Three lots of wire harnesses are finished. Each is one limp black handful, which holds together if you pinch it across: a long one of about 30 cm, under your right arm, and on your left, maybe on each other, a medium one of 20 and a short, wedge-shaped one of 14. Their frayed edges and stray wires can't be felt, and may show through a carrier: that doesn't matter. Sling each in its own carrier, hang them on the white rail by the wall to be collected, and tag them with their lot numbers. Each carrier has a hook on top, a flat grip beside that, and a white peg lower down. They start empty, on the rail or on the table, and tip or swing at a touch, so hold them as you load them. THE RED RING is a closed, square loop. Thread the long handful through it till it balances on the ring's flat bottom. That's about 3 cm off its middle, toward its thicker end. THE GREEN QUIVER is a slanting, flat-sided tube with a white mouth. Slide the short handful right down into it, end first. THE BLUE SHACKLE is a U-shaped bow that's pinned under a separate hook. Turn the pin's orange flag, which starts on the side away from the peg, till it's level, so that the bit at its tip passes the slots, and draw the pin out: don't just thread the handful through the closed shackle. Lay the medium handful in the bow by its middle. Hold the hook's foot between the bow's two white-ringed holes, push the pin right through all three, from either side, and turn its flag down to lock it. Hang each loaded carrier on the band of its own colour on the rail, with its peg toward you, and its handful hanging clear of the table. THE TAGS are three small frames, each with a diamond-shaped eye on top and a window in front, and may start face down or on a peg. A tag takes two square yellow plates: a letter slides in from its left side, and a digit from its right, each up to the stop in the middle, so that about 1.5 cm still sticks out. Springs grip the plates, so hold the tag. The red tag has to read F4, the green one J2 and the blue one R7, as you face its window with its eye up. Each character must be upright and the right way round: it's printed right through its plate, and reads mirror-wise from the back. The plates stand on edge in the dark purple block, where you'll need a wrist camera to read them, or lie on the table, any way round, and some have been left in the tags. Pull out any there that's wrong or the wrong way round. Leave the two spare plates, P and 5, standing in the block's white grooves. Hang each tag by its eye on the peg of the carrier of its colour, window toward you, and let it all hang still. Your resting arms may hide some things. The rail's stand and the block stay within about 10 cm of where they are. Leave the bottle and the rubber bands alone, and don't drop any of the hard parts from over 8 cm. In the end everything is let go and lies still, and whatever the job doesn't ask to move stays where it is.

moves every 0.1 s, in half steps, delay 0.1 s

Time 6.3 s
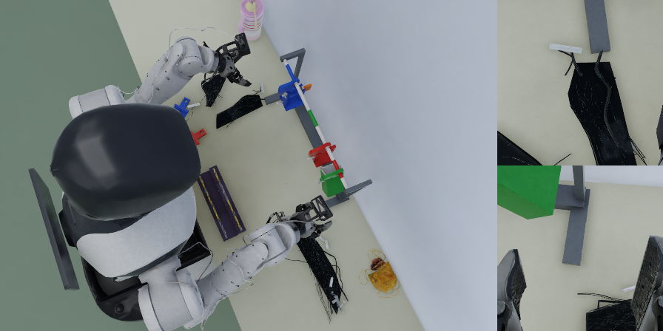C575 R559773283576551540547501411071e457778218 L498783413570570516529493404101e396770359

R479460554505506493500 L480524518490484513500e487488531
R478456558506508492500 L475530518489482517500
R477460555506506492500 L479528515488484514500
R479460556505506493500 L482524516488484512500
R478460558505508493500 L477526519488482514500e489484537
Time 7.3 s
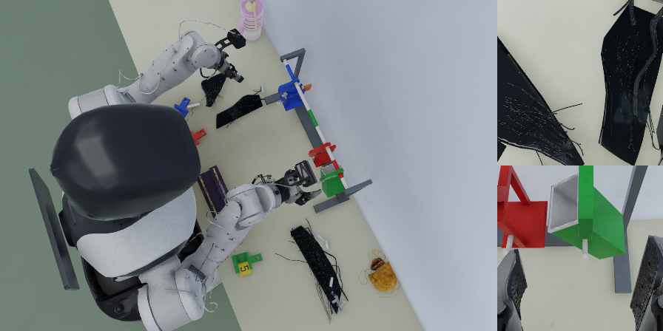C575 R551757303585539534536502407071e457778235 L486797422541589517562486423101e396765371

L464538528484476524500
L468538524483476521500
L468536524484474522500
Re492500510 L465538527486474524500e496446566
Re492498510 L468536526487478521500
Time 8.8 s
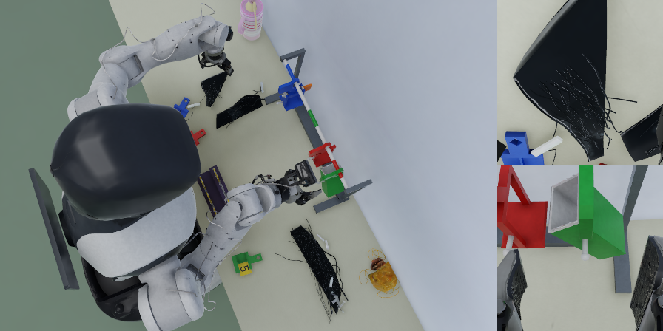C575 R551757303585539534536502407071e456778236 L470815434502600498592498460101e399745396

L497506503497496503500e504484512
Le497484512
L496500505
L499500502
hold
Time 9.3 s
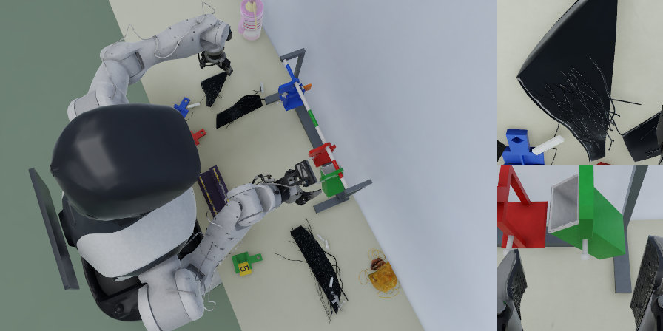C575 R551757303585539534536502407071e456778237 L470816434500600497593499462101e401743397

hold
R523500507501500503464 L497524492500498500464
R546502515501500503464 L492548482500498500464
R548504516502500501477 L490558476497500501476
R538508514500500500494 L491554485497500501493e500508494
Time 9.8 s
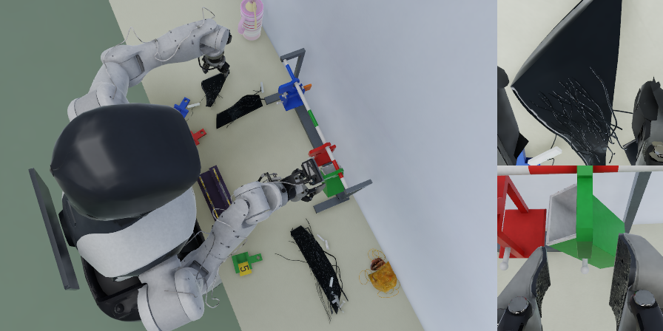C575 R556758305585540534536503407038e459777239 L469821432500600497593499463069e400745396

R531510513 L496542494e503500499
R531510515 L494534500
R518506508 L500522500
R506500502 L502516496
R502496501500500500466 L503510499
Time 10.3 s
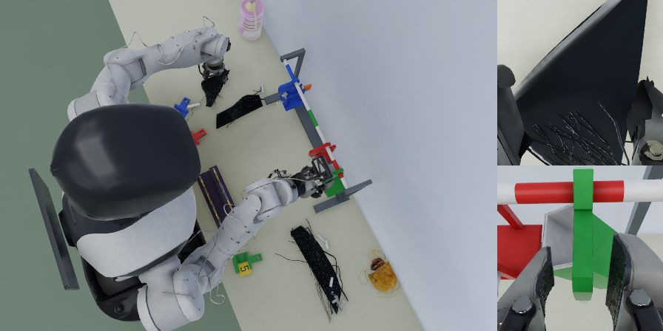C575 R562761308585541534536503407035e463777242 L468830431500600496593499463065e402746395

R500496500502500501466 L501510498
R500496500503500499480 L501508498e498494506
R500498500501500498491 L501504498e498492506
R500498500500500500491
R500498500500500500491
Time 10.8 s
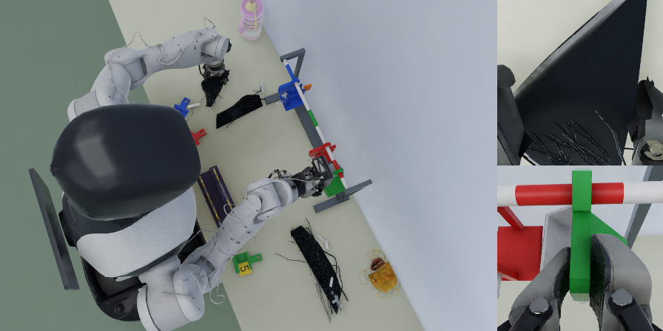C575 R563761308585541534536503407011e463777242 L469832431500600496593499463065e402746395

hold
hold
R501494503
R504490502
R504486502
R504486502
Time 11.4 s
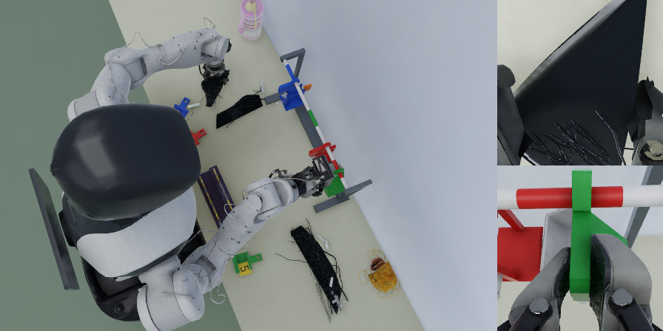C575 R563760308585541534536503407011e464776242 L469832431500600496593499463065e402746395

R504480502
R504476500
R503476499
R503478499 Le497490507
R503478499 Le496488509
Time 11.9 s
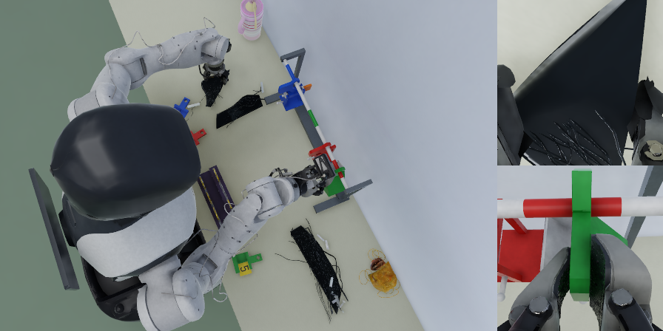C575 R563757308584542534536503407011e465776243 L469832431500600496593499463065e402746395

R503478499
R503484499
R502490501
R502492501
R502494501
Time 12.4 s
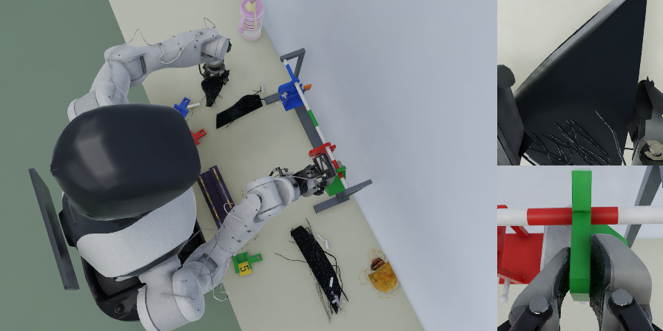C575 R563755308584541534536503407011e466776244 L468832431500600496593499463065e402744397

R502494501
R502494501
R502494501
R500496500
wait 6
L500500500500500500495
L500500500500500500495
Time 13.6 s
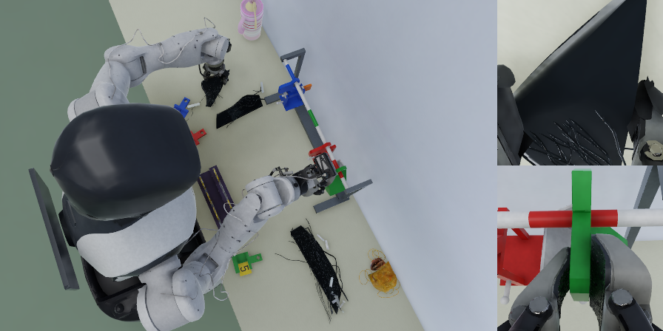C575 R563754308585541534536503407011e466776244 L468832431500600496593499463064e402744397

L501502498500500500493
L501502498500500500493
L501502498501500498493
L502502496500502500493
L500502496500502500493
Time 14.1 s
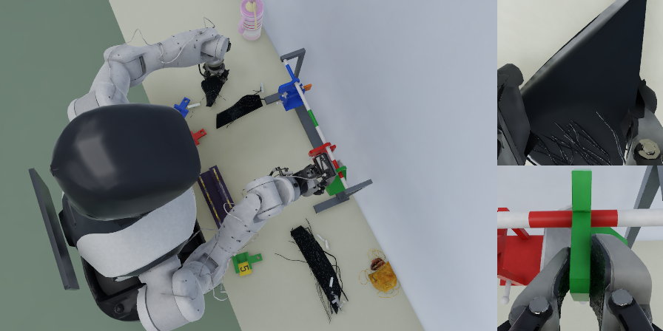C575 R563754308585541534536503407011e466776244 L468832432500600497593499464056e402744397

L502502494498502499493
L500502496498500499493
L500502494498500499493
L500502494500500500493
L502502494500500500493
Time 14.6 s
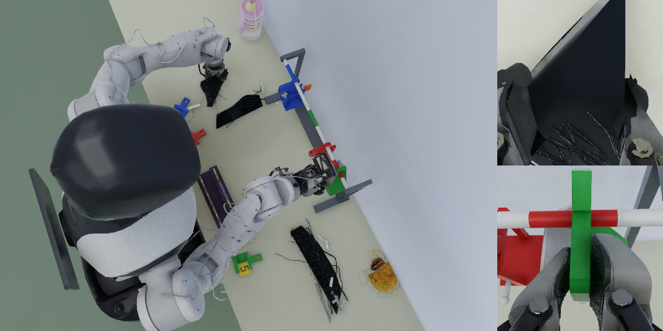C575 R563754308585541534536503407011e466776244 L468831432500600497593499464047e402744397

L502502494498502499493
L500502494498502499493
L502502494498500499495
L502502494498500499495
L502502494498500499506
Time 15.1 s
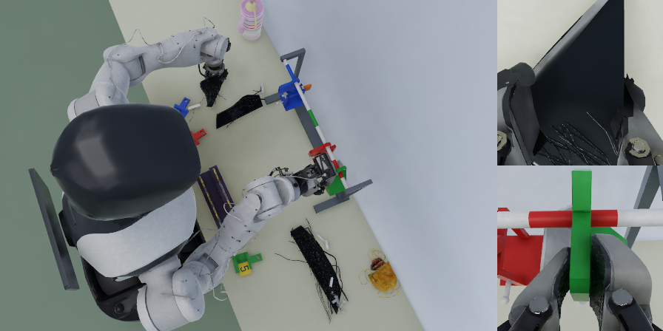C575 R563754308585541534536503407011e466776244 L468831432500600497593499463044e401744396

L502502494
L502502494
L502502494
L502502494
L502502494
L502502494
L502502494
L502502494
L502502494
L502502494
L502502494
L502502494
R491496496 L501490492513500495500
R482494490 L500476489529500488500
R465498485 L496466488534502486500
R451506482 L493464491533502488500
R448516480501494503491 L496464490533502488500
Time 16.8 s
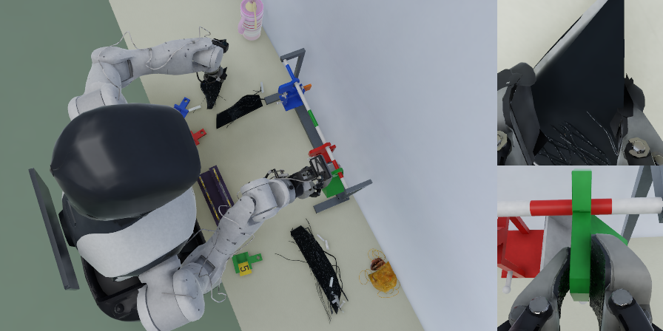C575 R558753305585540534536503407011e463776242 L468827431508598517593499464043e391745394

R451524477502490505491 L496466490534502486500
R469536476505480509491 L495466487534502486500e447530450
R486546477509472510491 L492468482532502485500e453554422
R497548475510474513491e478502450 L493472475530500484500
R495548485511474515491e484500465 L492474477530498484500
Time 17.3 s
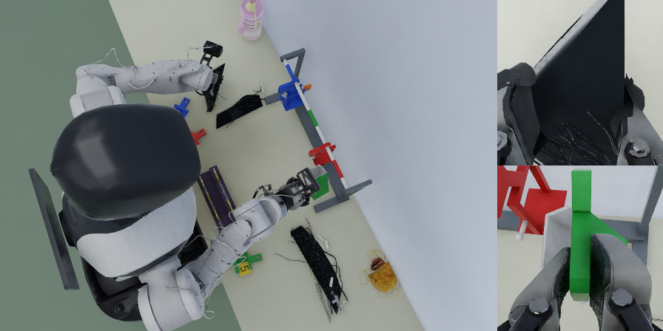C575 R551760302575542551552511415011e456778230 L467819428520586547592500462043e378751382

R494544498512476518491 L498470473530502486500
R497546503511476520491 L502468468528506486500
R496544509511474520491 L515462459522512483500e474524422
R497542507511476520491 L526460448520516484500e477522419
R497536507510478517491 L531460446512516486500
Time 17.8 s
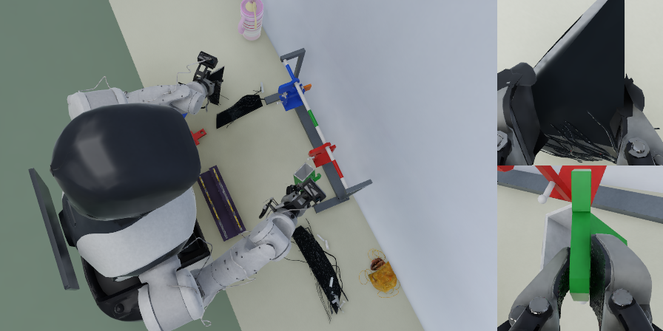C575 R549771304552544573568531433011e456778225 L469811420534568565590498456043e370758363

R499534508509482515491 L535462447507520488500
R500528506506484511491 L534464456506520490500e490506457
R498526506506484511491 L536464454506520490500e495510450
R498526506508484512491 L536464450505518489500
R497528507507484514491 L540460452506520490500
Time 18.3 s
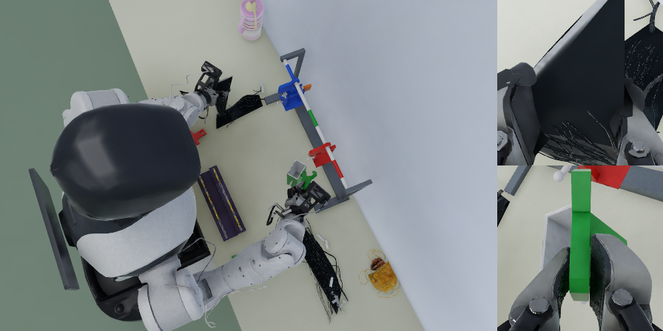C575 R549778307533542584574544449011e461778224 L478803407552560562580492441043e367760352

R500518504502490510491 L526474470503514493500
R500516504503490508491 L525472471505514493500e498504478
R497520507509484510491 L532466459506518492500e498504478
R497530507507482514491 L539460449505520489500
R501518503503490508491 L526474470505514493500
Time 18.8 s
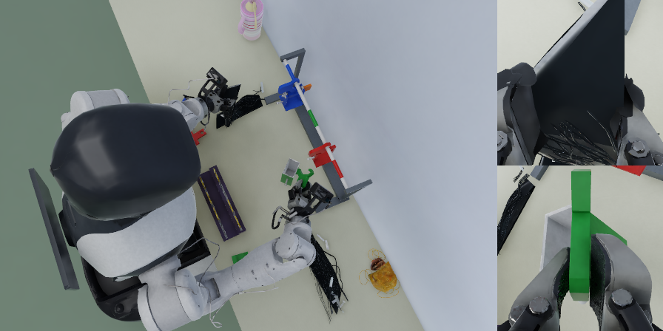C575 R548784310518539590575554462011e466778224 L486795396565553554569489428043e366760349

R500516504505490509491e525494487 L526474470505514493500
R495520507508484512491e533492483 L535466458506520492500
R495530507506482511491 L541458448506522490500
R498518506503490508491 L525470471505514493500
R499508502 L528470470503514493500
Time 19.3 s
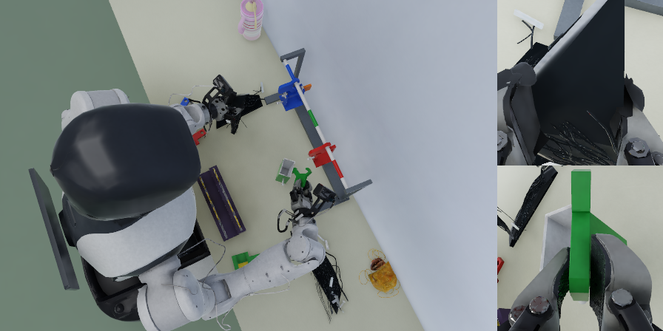C575 R547789312504534594574562474011e472776222 L493789385576547545557488418043e366759351

L537464459504518491500
Re510496482 L543456449507522488500
Re510496480 L526470470506514492500
L526472470505514493500
L536466456506520492500
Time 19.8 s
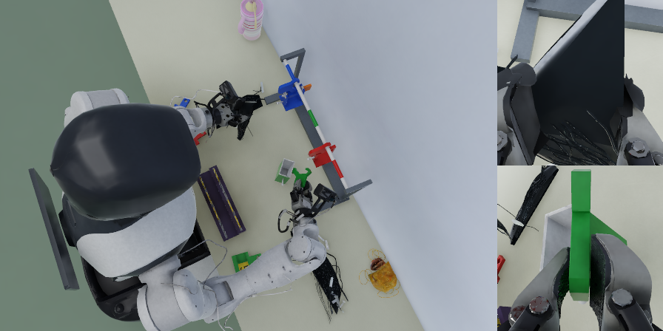C575 R547790312503535594574562475011e474776221 L500783375584541535544487411043e368760353

L543458449505524487500e518510508
L528470470504514491500e513508501
L527474472505512493500
L536470456506518492500
Re507496488 L541464448506522490500
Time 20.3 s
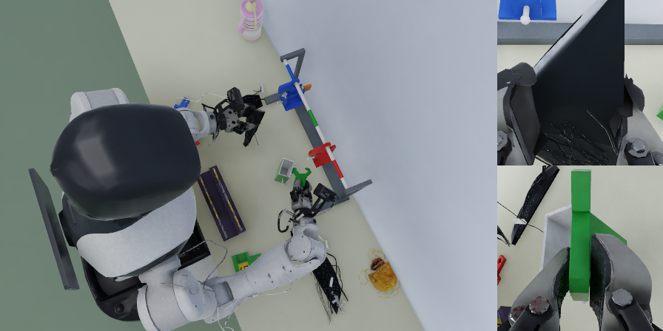C575 R547790313503534594574563475011e474776220 L508776364591534522528487405043e371762355

Re507496488 L525476471505514493500
L528478470505514493500
L536474454505518489500
L544468447505522487500
L528480470505512493500
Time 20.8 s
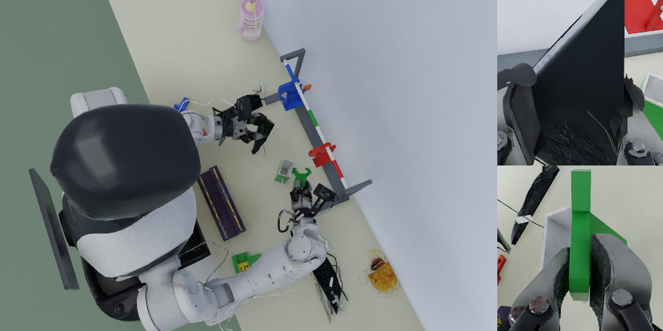C575 R547790313503534594574563475011e475775219 L517771353596527508511489401043e377764358

L527480472505512493500
L536478456504518491500
L544472447505522489500
L526482470503514493500
L528482470503512493500
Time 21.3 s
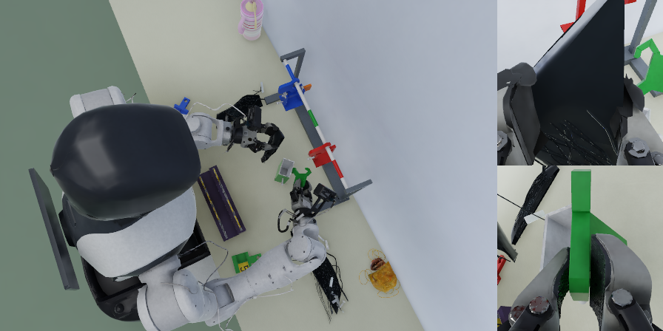C575 R547790313503534594574563475011e475775219 L524766342598520494495492400043e386767360

L536480454506518492500e542512498
L545472445507522488500
L542476450505520489500
L537484459504518491500
L529488467503514493500
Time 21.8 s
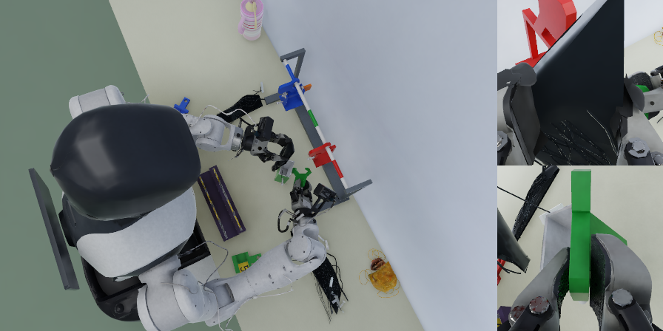C575 R547790313503534594574563475011e475775219 L533762330597514478478496403043e395769361

L523490475505510493500
L514492486504506495500
L506504496
L503512499
L501516498
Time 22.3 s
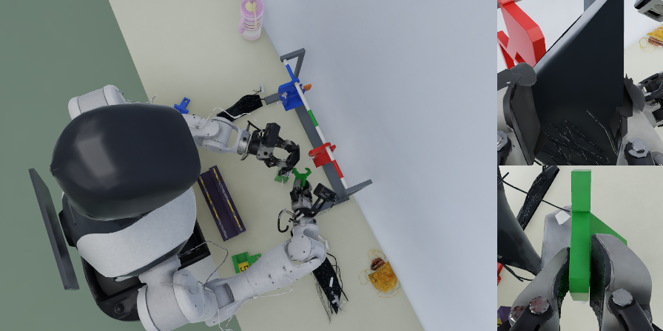C575 R547790313503534594574563475011e475775219 L537762325595511472472499404043e400770361

L500514500501502498500
L502512501
L501514503
L500514500
L500508500
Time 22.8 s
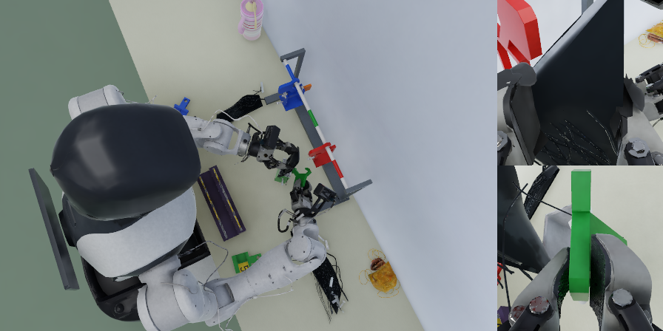C575 R547790313503534594574563475011e475775219 L537766324595510471471500404043e400770361

hold
hold
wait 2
L498502510
L494506519
L495518517
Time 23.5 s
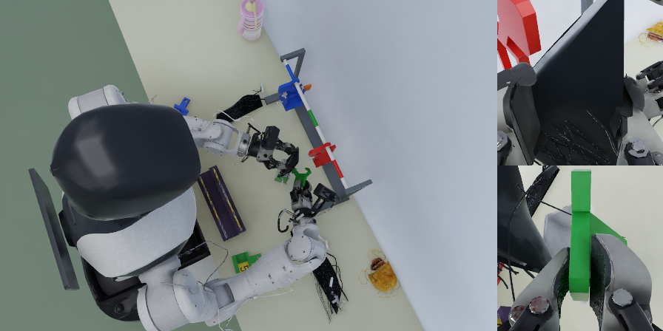C575 R547790313503534594574563475011e475775219 L537767325595510471470500404043e400770361

L498524510
L498528504
L497530503
L496534500
L496538498
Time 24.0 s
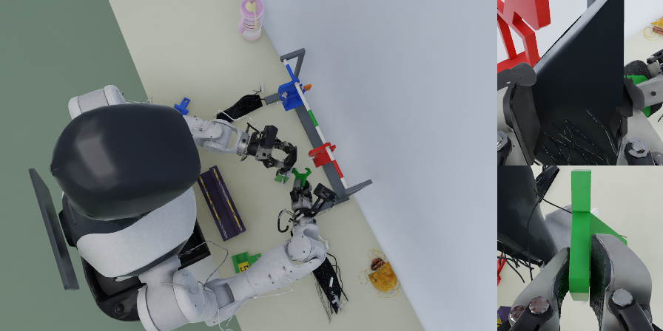C575 R547790313503534594574563475011e475775219 L536773327595509471471500404043e398769362

L497542497
L497542497
L497526497
L497522497
L499524497
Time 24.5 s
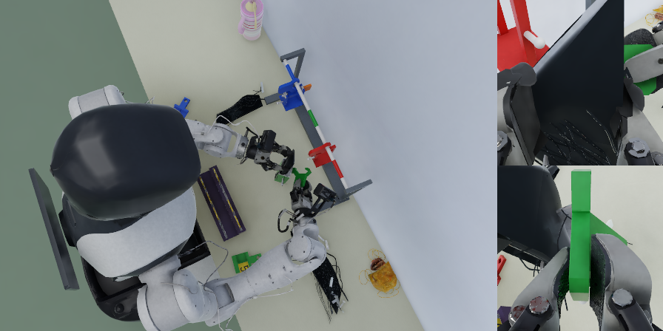C575 R547790313503534594574563475011e475775219 L535781327595510471471500404043e398770361

L498528499
L498516499
L499512497
L499514497
L498518499
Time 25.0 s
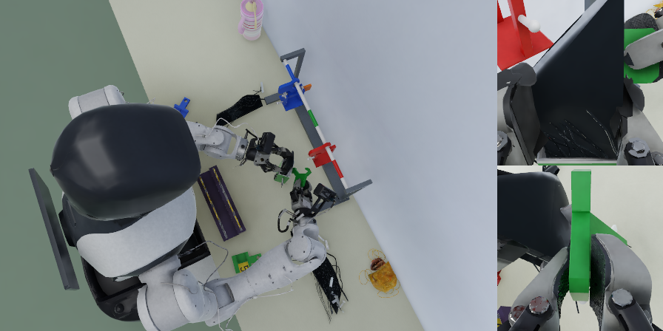C575 R547790313503534594574563475011e475775219 L535785326595510471471500404043e398770360

L498516499
L499516497
L499512497
L498508499
hold
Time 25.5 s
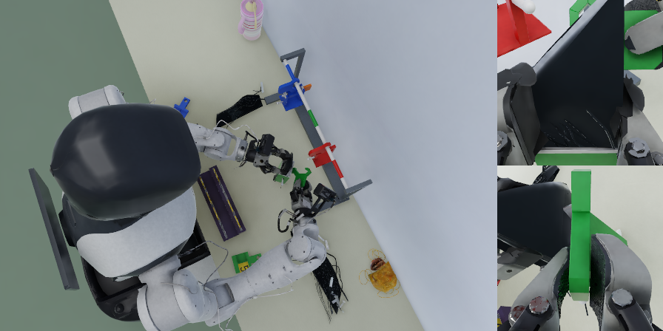C575 R547790313503534594574563475011e475775219 L535788326595510471471500404043e398770360

hold
hold
hold
L500500500500502500520
L500500500500502500520
L501500503500500500514
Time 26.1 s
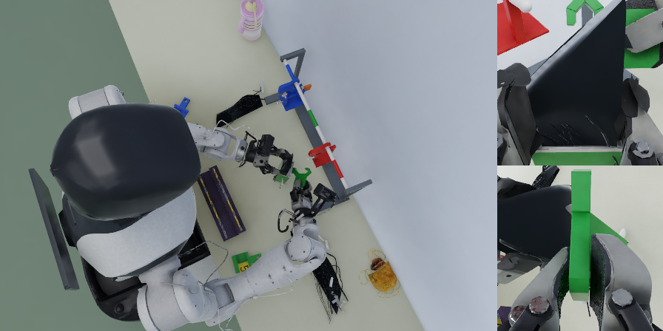C575 R547790312503535594574563475011e475775219 L535788326595510470470500405054e398770360

hold
hold
hold
hold
L481500505
L466498510
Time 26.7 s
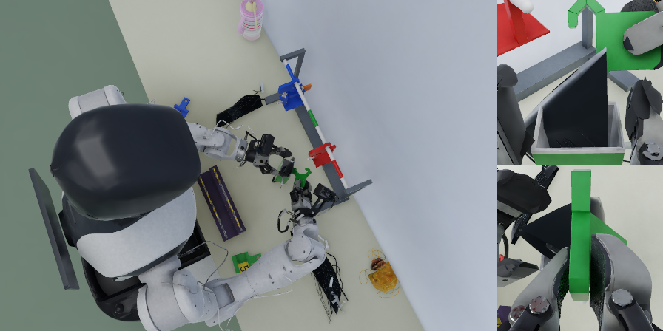C575 R547790312503535594574563475011e475775219 L534788326595510470470500405062e397770360

L463498511
L478496506
L481498503
L481496503
L481498505
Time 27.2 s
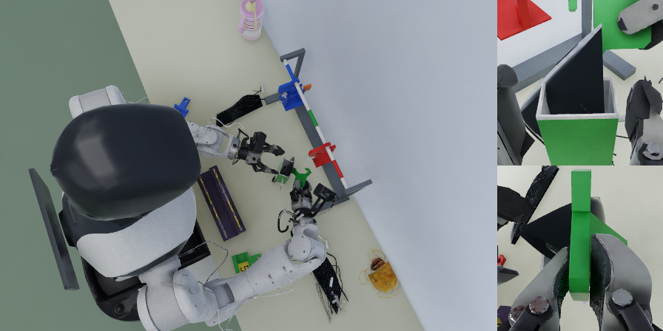C575 R547790312503535594574563475011e475775219 L528788328595510470470500405062e391768362

L485496505
L485498505
L485498505
L485498505
L488496504
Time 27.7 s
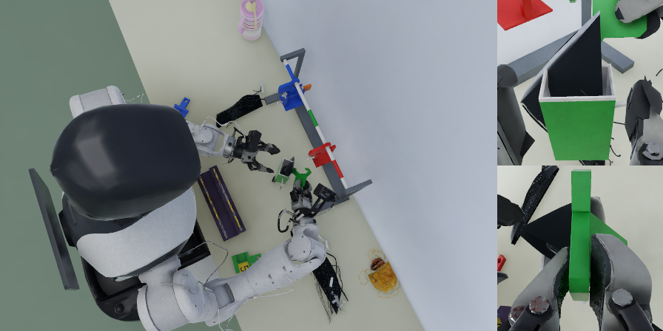C575 R547790312503535594574563475011e475775219 L524788329595510470470500405062e388767363

L495498502
hold
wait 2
R484482517494508493491 L487498527500494506508
R468466534489516485491 L473496554501488513508
R458464539493512486491 L474496552504488512505
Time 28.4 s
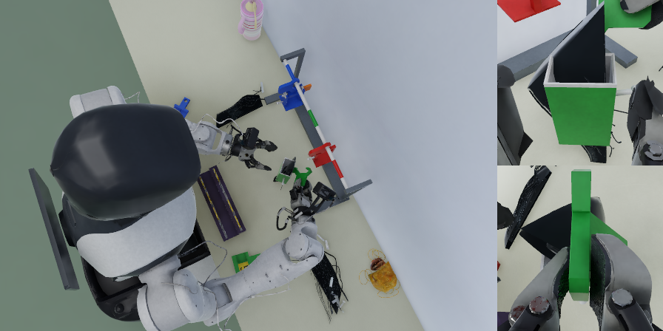C575 R547788314509538592574559469011e473776219 L521788333595513473473499404067e385765364

R459468537492514488491 L475496550502488510500
R462466538489518485491 L470498557503486514500
R462466538492512488491 L473498549504490512500
R469468537492512488491 L473494549502490510500
R478468538489516485491 L471496559503486514500
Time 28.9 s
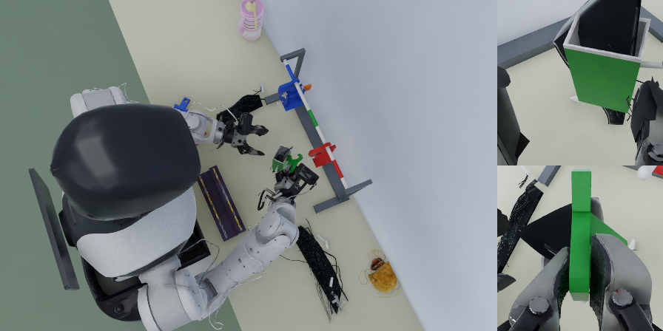C575 R538779322527544586575546453011e464778224 L515787347596524484484499401070e377760368

R476470536494512489491 L475496550502490512500
R484470534492512488491 L475494550502490512500
R494470536489518485491 L468498560503486514500
R491470537493512486491 L475496550502490510500e478484500
R492468540491514485491 L487498521502496505500e489496495
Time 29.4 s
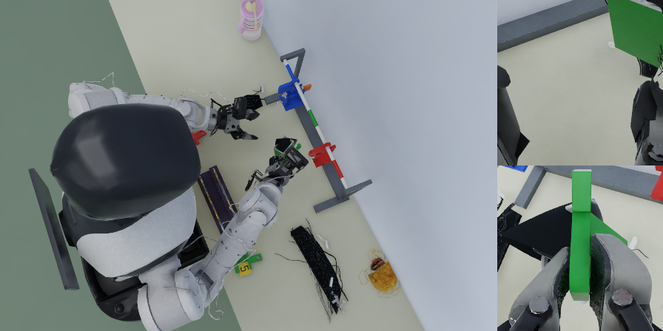C575 R535771330545546576571532438011e463778231 L508787361593536495495499400070e371755371

R500466541486522481491 L497498503
R493458553487522479491
R493460553485522479491
R495460552484520480491
R498462551486520481491
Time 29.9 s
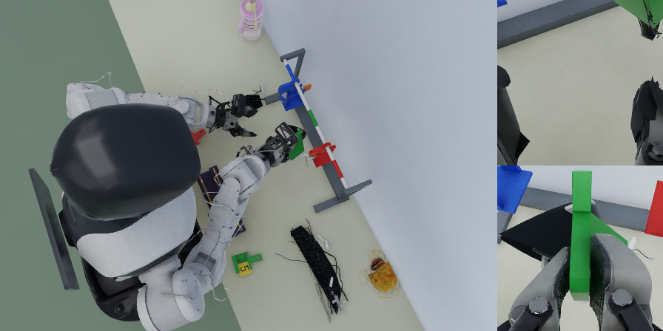C575 R535761339567546558560512421011e466775245 L507786363593537496496500400070e369754371

R499474534492512488491
R504484528494508493491
R517488522494514493491
R513486525496512494491e521480533
R514492519497508497491e521484522
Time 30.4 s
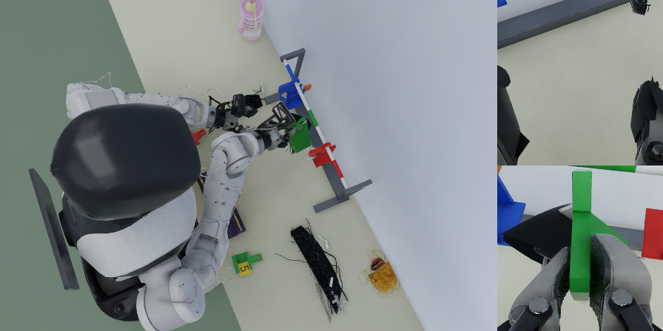C575 R536756347578543546550502413011e468771257 L507786363593537496496500400070e369754370

R517494511497506497491
R516496509
R514496508501504498491
R515496506501506498491
R513498505
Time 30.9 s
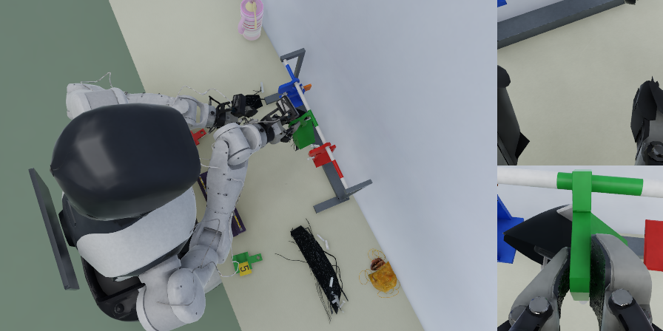C575 R539755350580543542546501411011e471768262 L507786363593537496496500400070e369754370

R513498505499504497491
R509498504
R504498502
R503498499
hold
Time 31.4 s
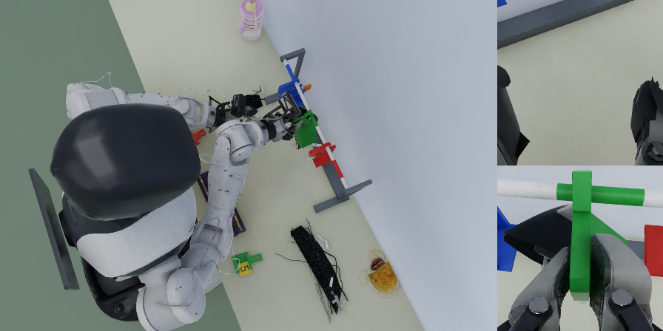C575 R541755351581542540544500410011e472767263 L507786363593537496496500400070e369754370

hold
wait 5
R511500505
R521502507
R518502503
R512506503
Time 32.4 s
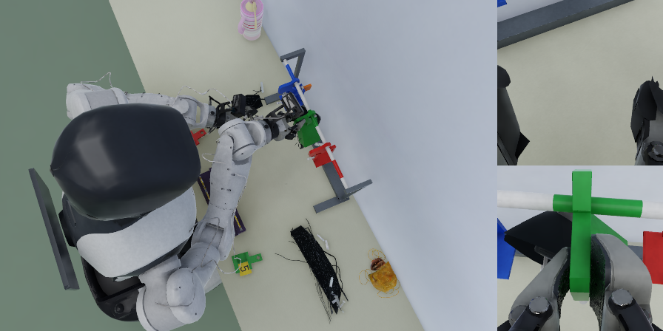C575 R543755352582542540544500410011e473766264 L507786363593537496496500400070e369754370

R509508504501500498491
R506512502e514500493
R503516499e515502491
R503516499
R500514500
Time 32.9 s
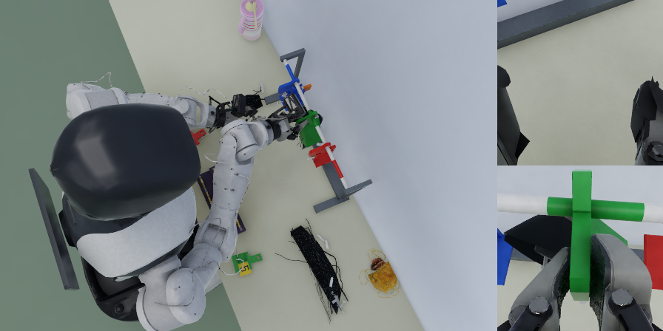C575 R545757352582541540544500410011e475766263 L507786363593537496496500400070e369754370

R498516499
R499518497
R499514497
R498508499
R500506500
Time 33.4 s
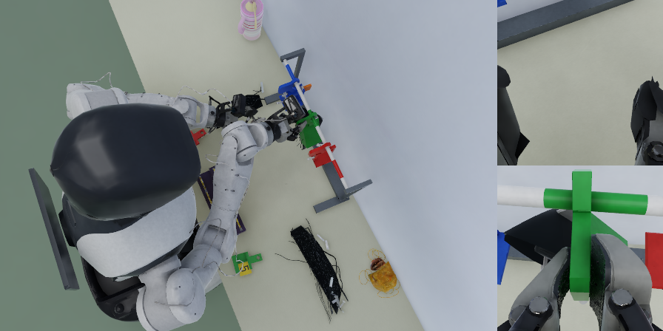C575 R545759352582541540544500410011e474767262 L507786363593537496496500400070e369754370

R498504499
R498504499
R498504499
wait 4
R500500500500500500525
R500500500500500500525
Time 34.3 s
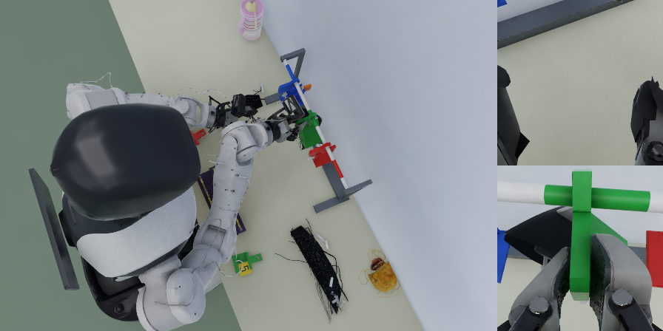C575 R545760352582541540544500410013e474767262 L507786363593537496496500400070e369754370

R500500500500500500518
hold
hold
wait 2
R477490488
R454478476
